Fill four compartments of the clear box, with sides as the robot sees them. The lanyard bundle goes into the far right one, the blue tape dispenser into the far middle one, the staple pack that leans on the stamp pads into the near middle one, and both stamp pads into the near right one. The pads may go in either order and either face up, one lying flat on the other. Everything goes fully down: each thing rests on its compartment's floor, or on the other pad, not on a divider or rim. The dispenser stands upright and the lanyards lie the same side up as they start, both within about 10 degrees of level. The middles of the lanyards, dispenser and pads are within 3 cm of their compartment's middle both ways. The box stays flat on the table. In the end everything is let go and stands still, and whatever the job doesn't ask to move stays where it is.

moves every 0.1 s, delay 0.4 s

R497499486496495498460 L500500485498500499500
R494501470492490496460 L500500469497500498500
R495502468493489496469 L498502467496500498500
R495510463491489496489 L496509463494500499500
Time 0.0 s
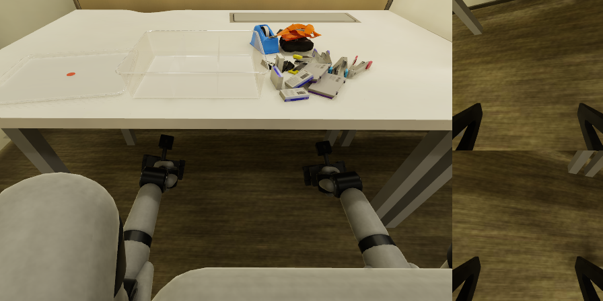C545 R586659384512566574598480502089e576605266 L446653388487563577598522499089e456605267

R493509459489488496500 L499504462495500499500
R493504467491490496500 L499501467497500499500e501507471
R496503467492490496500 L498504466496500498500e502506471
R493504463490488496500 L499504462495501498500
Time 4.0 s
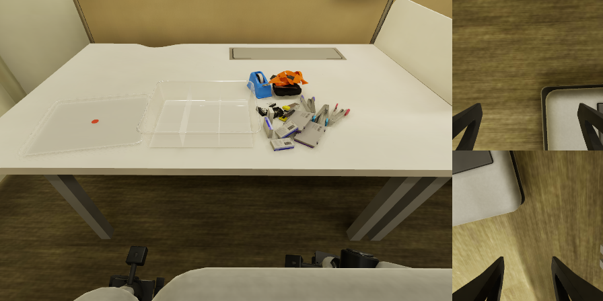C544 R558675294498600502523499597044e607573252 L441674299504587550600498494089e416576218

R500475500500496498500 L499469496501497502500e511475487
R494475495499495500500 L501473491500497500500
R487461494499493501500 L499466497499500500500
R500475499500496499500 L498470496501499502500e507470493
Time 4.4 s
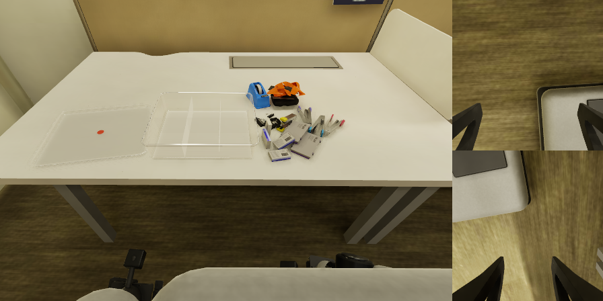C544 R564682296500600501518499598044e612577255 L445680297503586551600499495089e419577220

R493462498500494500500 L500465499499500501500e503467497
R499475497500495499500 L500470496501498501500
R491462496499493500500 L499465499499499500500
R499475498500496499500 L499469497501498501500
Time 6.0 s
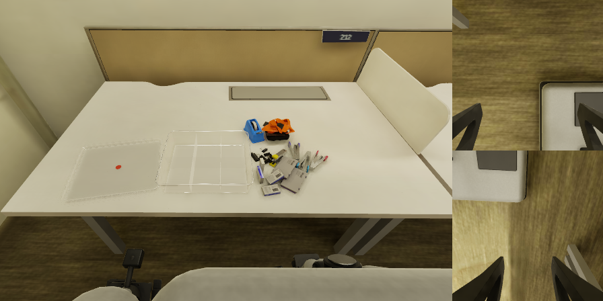C545 R552673295499600501494499600044e609572260 L441676298500589546600500500089e423579216

R485441497500490500500 L485437510492500500500
R485440503501490499500 L489436509493496498500e537521487
R490445503501490498500 L484440512494498500500e523522505
R485453503501491499500 L481448515498497498500
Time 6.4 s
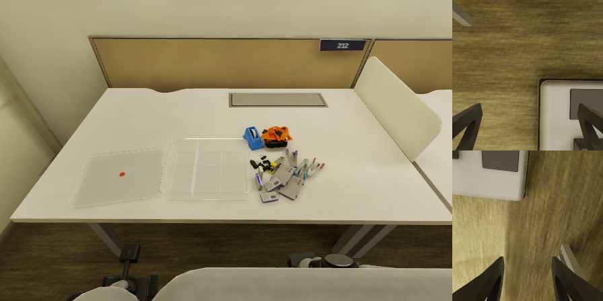C545 R553669295499600500489500599044e613569263 L442672299500591541600501499089e429578216

R483459504501492498500 L475450517500497499500
R482467504500493498500 L470450518502497500500
R479469504501492499500 L474451517503497499500
R489484503501495499500e492488518 L484471510
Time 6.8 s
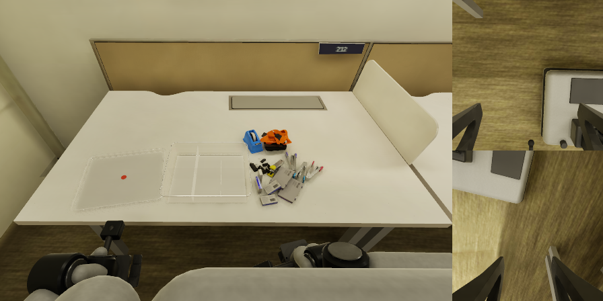C544 R537653294498600500477499597044e606565267 L428657301499595531600501501089e431592211

R498497500501497499500e496493510 L497490505
R503504499 L504503498
R505506497 L504503497
R504505499 L503503497
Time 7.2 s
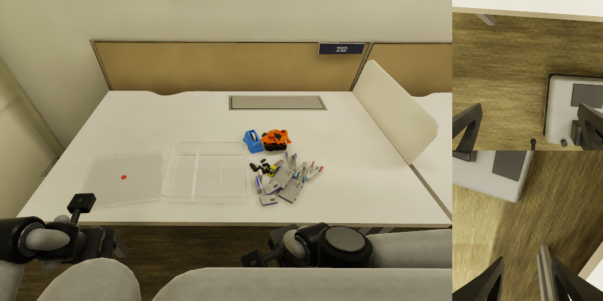C544 R529638295498600500469500595044e604559274 L415635310496593535600503506089e429593218

R504505500 L503503498
R501503499 L502502498
hold
hold
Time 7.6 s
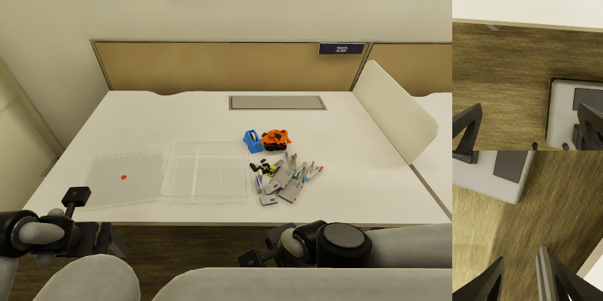C544 R529639295499600500469500595044e603558275 L415636310496594535600502506089e429593219

hold
hold
B505499501
B510499500
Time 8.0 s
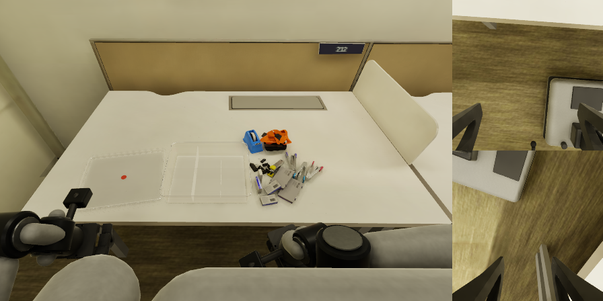C544 R529640294500600500468500595044e603558276 L416636309497594534600501505089e429593219

B515498500
B518498500
B519497500
B519497500
B519497500
B520497500
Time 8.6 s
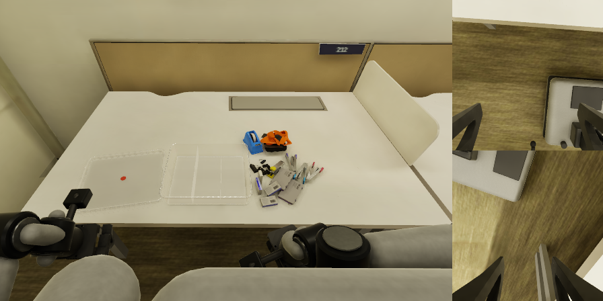C545 R538636295500600500467500594044e611554277 L424632309497594534600501506089e438589219

B520497500
B520497500
B519497500
B519497500
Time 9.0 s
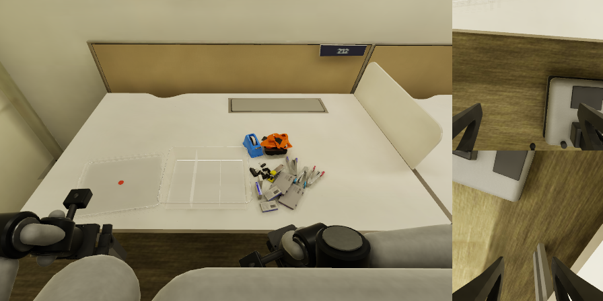C544 R534638295500600500466500594044e607556277 L420634307497594534600501507089e435591217

B519497500
B519497500
B520497500
B520497500
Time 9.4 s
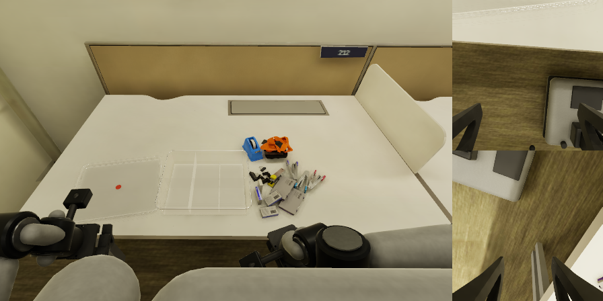C544 R533639296500600500467500594044e606557278 L419636309497594534600501507089e433592219

B520497500
B519496500
B519496500
B519496500
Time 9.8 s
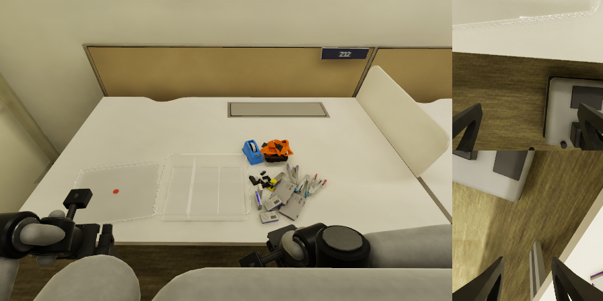C545 R534639294500600500468500595044e607557276 L420636309497594534600501506089e434592218

B519497500
B520497500
B520497500
B520497500
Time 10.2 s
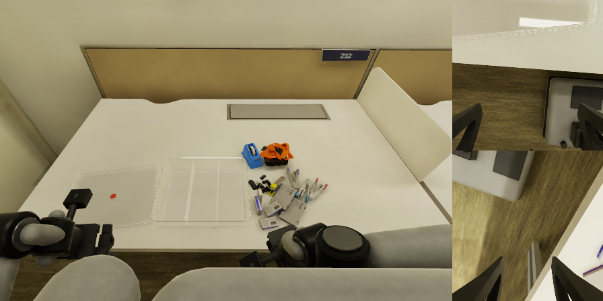C545 R534640292500600500467500594044e608558274 L420636306497594534600501506089e434592215

B519497500
B519497500
B519497500
B519497500
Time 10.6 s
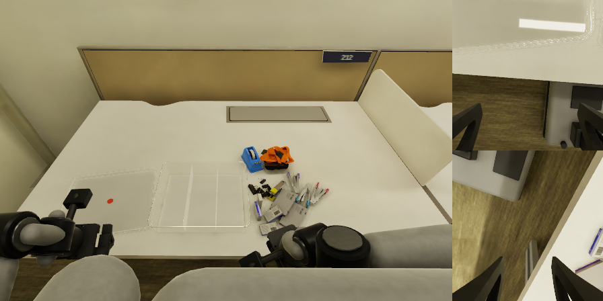C545 R536639296500600500467500594044e609557278 L422636309497594534600501507089e436592219

B519497500
B519497500
B520497500
B520497500
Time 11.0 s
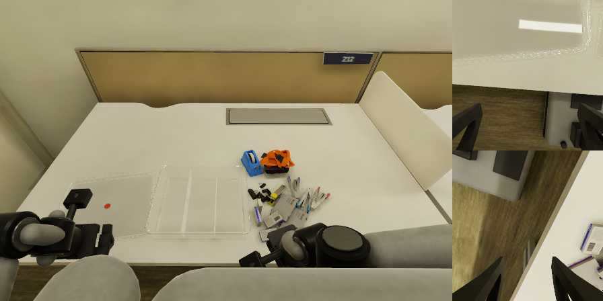C545 R533641291500600500467500594044e606559273 L419638305497594534600501506089e433594215

B520497500
B520497500
B519497500
B519497500
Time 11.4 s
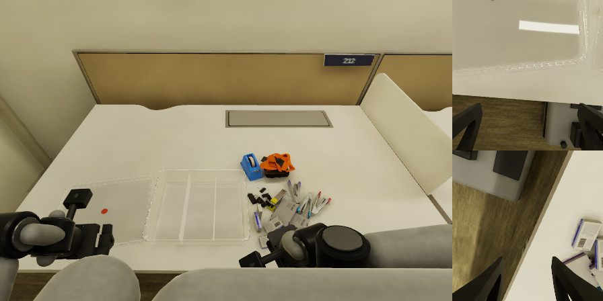C545 R533642295500600500467500594044e607560277 L420639309497594534600501506089e433595219

B519497500
B519497500
B519497500
B520497500
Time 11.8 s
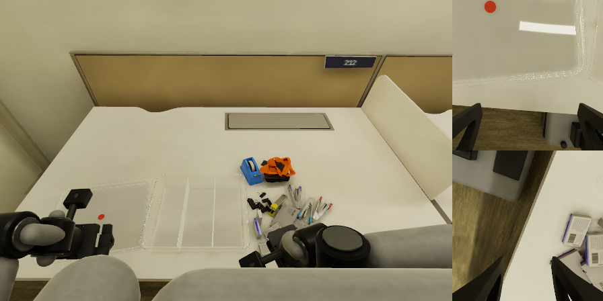C545 R533642294500600500468500595044e606559275 L419638308497594534600501506089e433594217

B520496500
B520496500
B520496500
B519497500
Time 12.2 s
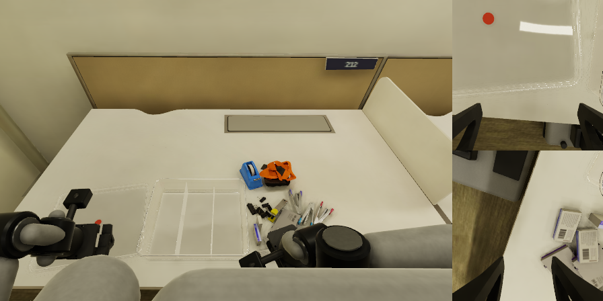C544 R535639298500600500468500595044e608557279 L421636312497594534600501506089e435592222

B519497501
B519497500
B519497500
B519497500
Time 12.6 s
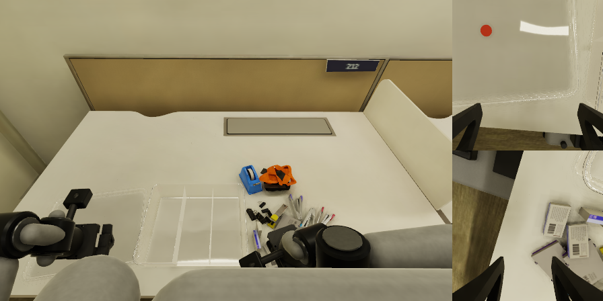C544 R534640296500600500466500594044e607558278 L420636309497594534600501507089e435593218

B519497500
B519497500
B520497500
B520497500
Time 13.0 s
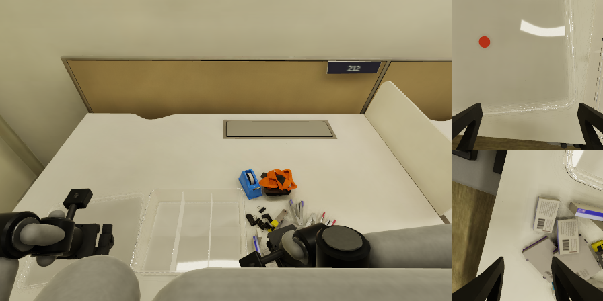C545 R531641295500600500468500595044e604559276 L418637309497594534600501506089e431594219

B520497500
B520497500
B519497500
B519497500
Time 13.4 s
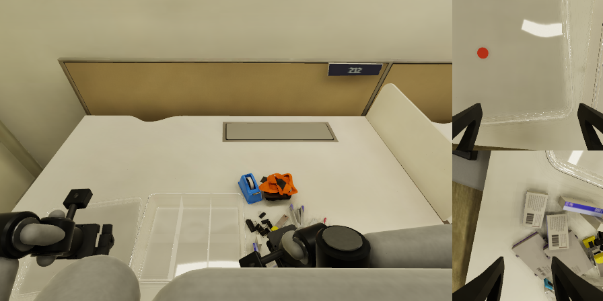C545 R534641292500600500467500594044e607559273 L420638305497594534600501506089e434594215

B519497500
B514497500
B510498500
B505498500
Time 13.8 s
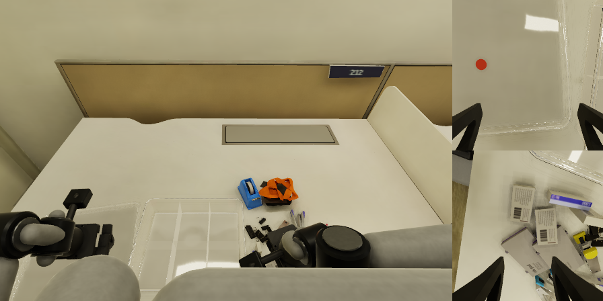C545 R533641295500600500466500594044e606559278 L419638308497594534600501507089e434594218

hold
hold
hold
R499510504499497500500
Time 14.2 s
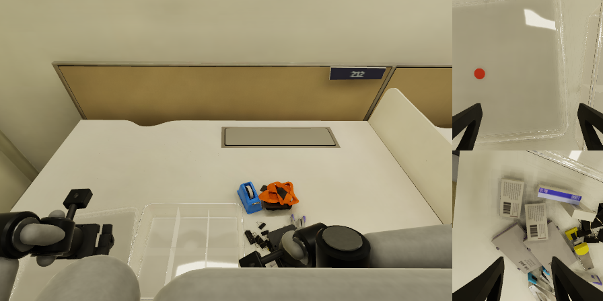C545 R532640289500600500466500594044e605558271 L418637301497594534600501507089e433593211

R497522508499494500500
R498527508500494500500
R496524500499495501500
R496515498
R497512500
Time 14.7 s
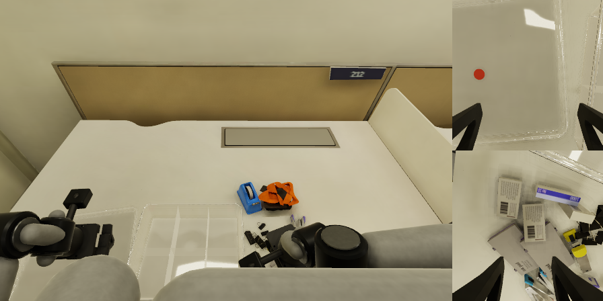C545 R532644292500600502462499593044e605559271 L418637301497594534600501507089e433593211

R498512499
R499513497e496505502
R499508496e496501503
R498505498
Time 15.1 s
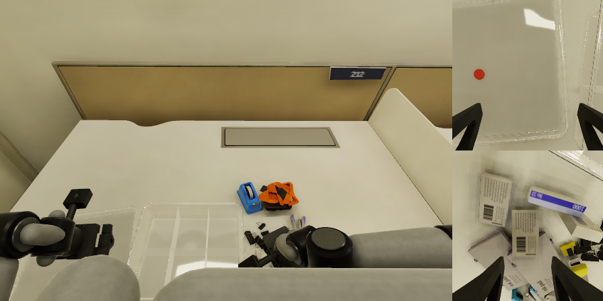C545 R531651293500600501458499591044e603563271 L418637301497594534600501507089e433593211

R499505499
R500507499
R499507498
R498508497
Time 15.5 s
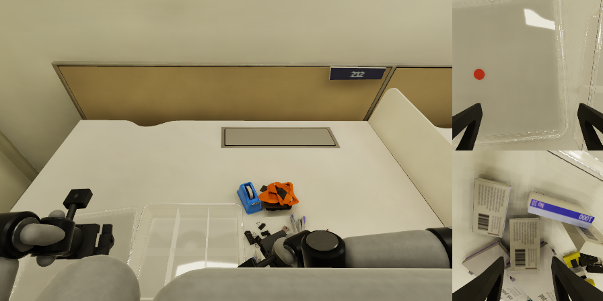C545 R531655292499600501458499591044e602565272 L418637301497594534600501507089e433593211

R498505497
R499502497
R499500498
R499500498
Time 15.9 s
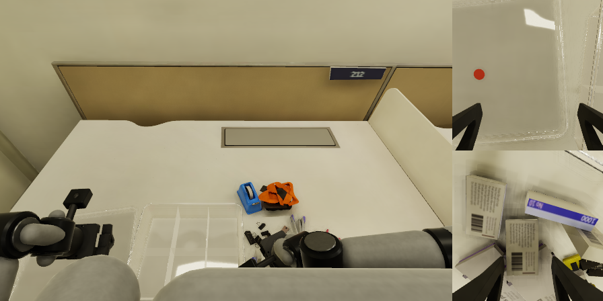C545 R531658293500600502458499591044e602566272 L418637301497594534600501507089e433593211

R499500498
R499500498
R499500498
hold
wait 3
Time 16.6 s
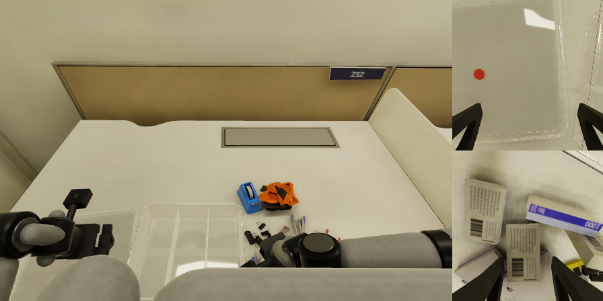C545 R531659293500600501458499591044e601567272 L418637301497594534600501507089e433593211

R501499500500500500495
R500499500499500500495
R501499500500500500492
R501499500500500499492
R501499499500500499492
R500499500500500500492
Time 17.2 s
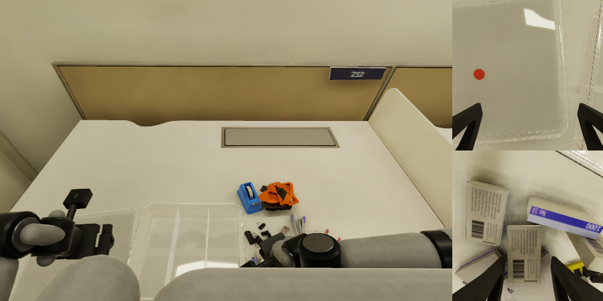C545 R531659292499600500458499591041e601567272 L418637301497594534600501507089e433593211

R501499500500500500492
R501499500500500500492
R501499500500500500495
R500498501500500500495
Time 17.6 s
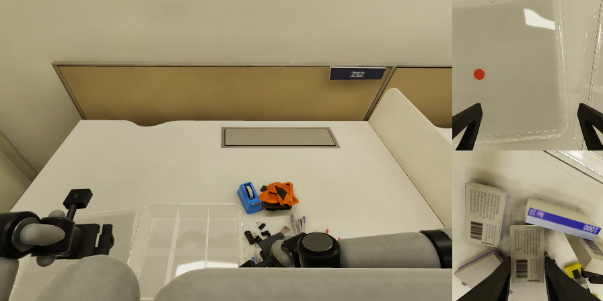C545 R530659292499600500458499591030e601567272 L418637301497594534600501507089e433593211

R500482501500500500506
R500465500
R500454501
R502455504501499499500
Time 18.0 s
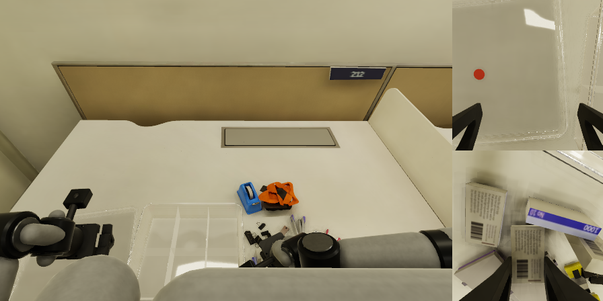C545 R530659292499600500458499591029e602565272 L418637301497594534600501507089e433593211

R490463503499492500500
R478470503497486501500
R469483503497482502500
R464494501496481503500e480496523
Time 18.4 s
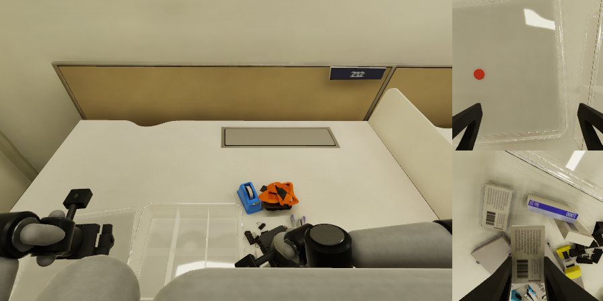C545 R529644292498600500457499590029e603559274 L418637301497594534600501507089e433593211

R464500502496482503500e478500523
R464499504497481503500
R463499503496481503500
R464500501496481503500
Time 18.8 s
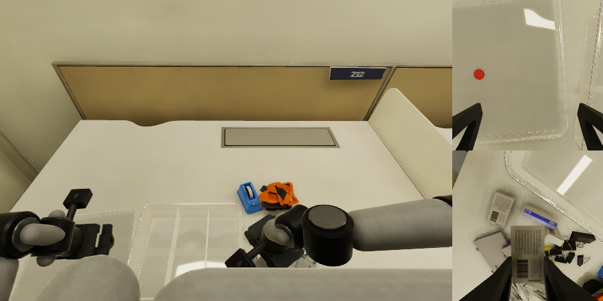C545 R521637292497600495441502581029e600555279 L418637301497594534600501507089e433593211

R464500501496481503500
R464500499495481503500
R463500501495481503500
R463500500496481503500
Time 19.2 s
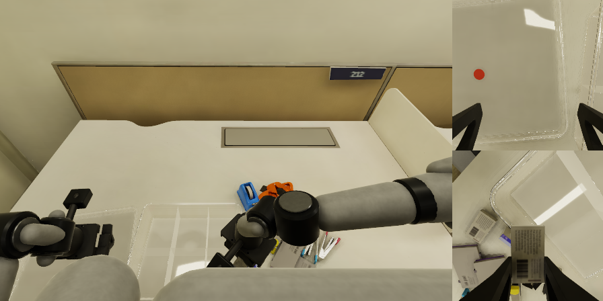C545 R507638293496599489422504563029e592556286 L418637301497594534600501507089e433593211

R463501497495481503500
R463500497495481504500
R463502499495482504500
R463504498495481503500
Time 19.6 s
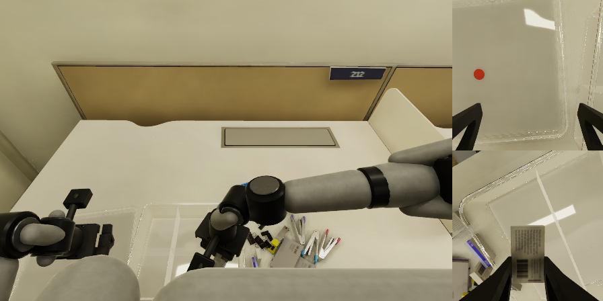C545 R492639294496598482407503537029e580560292 L418637301497594534600501507089e433593211

R469516496495485502500
R475522496497489503500
R486517496498494502500e480505500
R493515497e488502500
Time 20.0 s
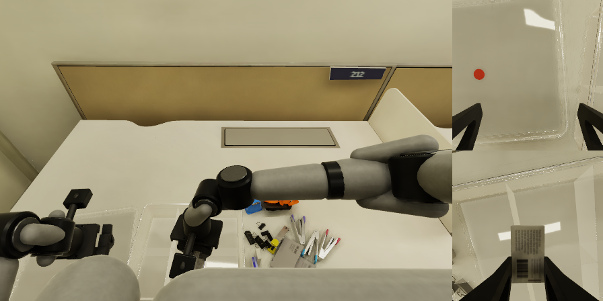C545 R479641295499597476401502511029e568565296 L418637301497594534600501507089e433593211

R496516498
R497516500
R499510497
R498507496
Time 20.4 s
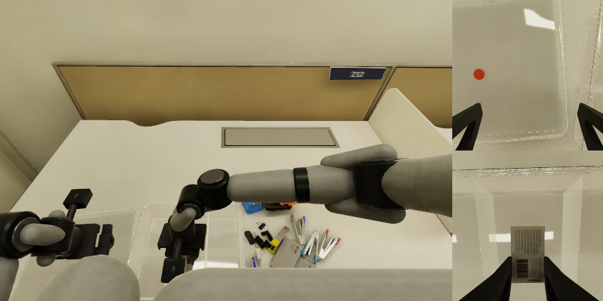C545 R474649294500596472400500502029e559569296 L418637301497594534600501507089e433593211

R497508498
R498509498
R499508497
R498506497
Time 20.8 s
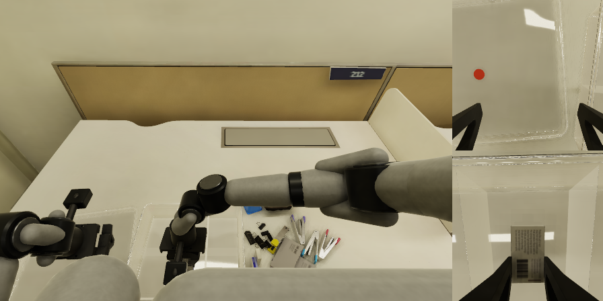C545 R474654295500596473400501502029e557570295 L418637301497594534600501507089e433593211

R498506497
R498507498
R500506498
R502505499
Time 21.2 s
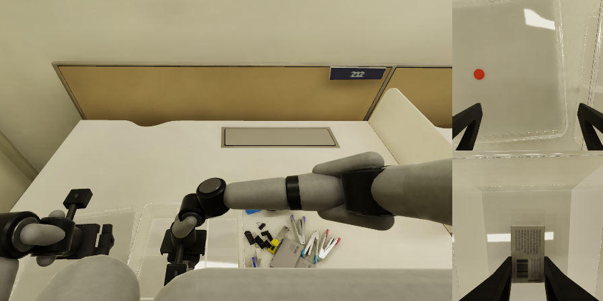C545 R473658294500596473400500502029e555572295 L418637301497594534600501507089e433593211

R502503499
R502502499
R502502499
R502502499
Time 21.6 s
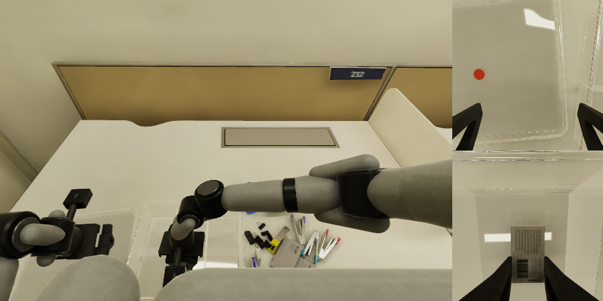C545 R472659294499596472400499501029e554573294 L418637301497594534600501507089e433593211

R501502499
R501502499
R502501500
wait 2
R502500500500500499514
R502500500500500499511
R501500500500500500507
hold
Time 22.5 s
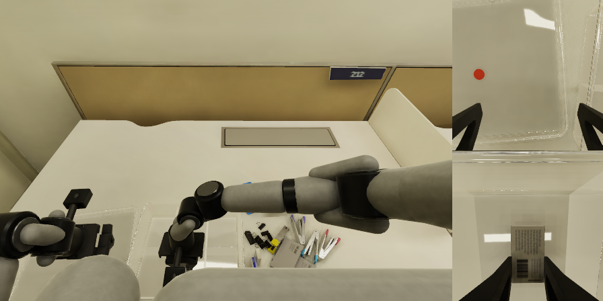C545 R472659294499596472400499501029e554573294 L418637301497594534600501507089e433593211

hold
hold
R500481501
R500463500
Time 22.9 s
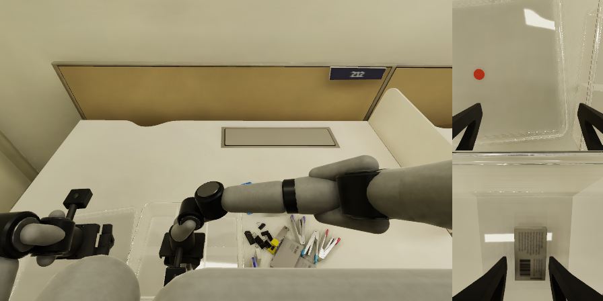C545 R472659294499596472400500501039e554573294 L418637301497594534600501507089e433593211

R499450501
R499449505
R514462505502505499530
R528475504504509497530
R530485504503508497519
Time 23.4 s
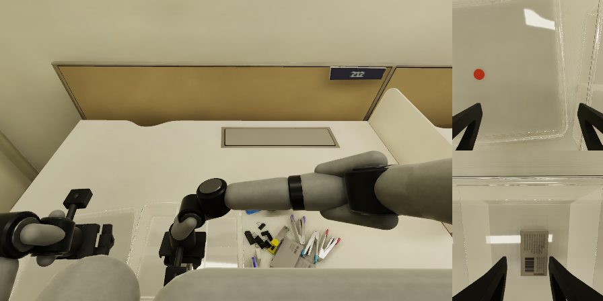C545 R473650292499596471400499500039e559569295 L418637301497594534600501507089e433593211

R532491502503508497500
R533494502504509498500e528479496
R536497501504509497500e529478494
R537496504504510497500
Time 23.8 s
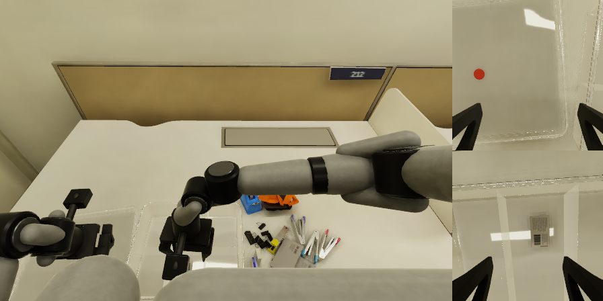C545 R479639294498597475400500508066e566562297 L418637301497594534600501507089e433593211

R535495504505511498500
R535496502505510498500
R536497502504510497500
R536495504505510498500
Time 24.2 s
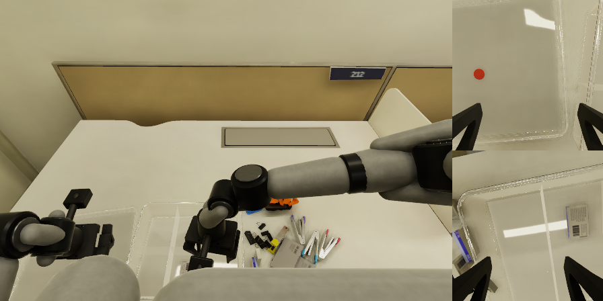C545 R494638294500598480403505522068e579555294 L418637301497594534600501507089e433593211

R535495504505510498500
R536496503504510498500
R535496504505510498500
R535495504505510497500
